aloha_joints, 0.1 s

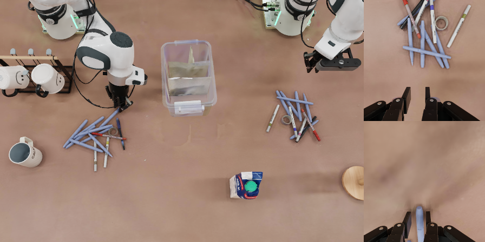R joints 30 21 9 -135 -49 150 -56, 409 -238 18, 24 -21 -95, 66 75 0, 26. L joints -4 -29 -1 -165 1 136 -3, 334 508 176, 0 0 -100, -2 -100 0, 26. Camera 860 38 1059, -35 -1 -94, 1 100 -2
[-0.062, -0.501, -0.014, -2.879, 0.020, 2.379, -0.055, 0.29, 0.526, 0.374, 0.153, -2.355, -0.847, 2.625, -0.975, 0.30]

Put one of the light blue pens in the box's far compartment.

[-0.062, -0.501, -0.014, -2.879, 0.020, 2.379, -0.055, 0.29, 0.532, 0.404, 0.143, -2.341, -0.866, 2.637, -0.955, 0.30]
